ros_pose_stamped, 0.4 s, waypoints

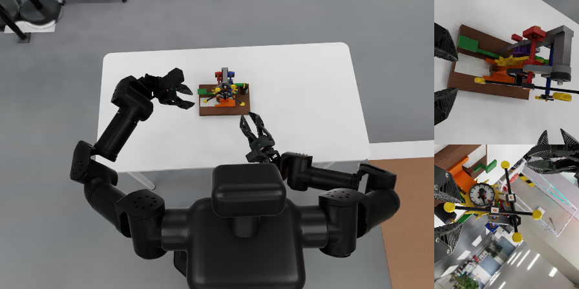R 448 -59 144, 91 40 -4, 33 -68 65, 27. L 526 160 138, 17 -61 -78, -98 -20 -6, 37. Camera -24 57 1250, 30 0 -95, -2 -100 -1
right_pose: {position: {x: 0.4481, y: -0.0593, z: 0.1435}, orientation: {x: 0.610, y: 0.385, z: 0.685, w: 0.100}}
right_gripper: {position: 0.0273}
left_pose: {position: {x: 0.5262, y: 0.1602, z: 0.1383}, orientation: {x: 0.725, y: -0.602, z: 0.275, w: 0.189}}
left_gripper: {position: 0.0368}

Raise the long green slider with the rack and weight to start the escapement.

right_pose: {position: {x: 0.4471, y: -0.0878, z: 0.1394}, orientation: {x: 0.615, y: 0.433, z: 0.656, w: 0.061}}
right_gripper: {position: 0.0279}
left_pose: {position: {x: 0.5559, y: 0.1545, z: 0.1254}, orientation: {x: 0.721, y: -0.641, z: 0.211, w: 0.156}}
left_gripper: {position: 0.0374}
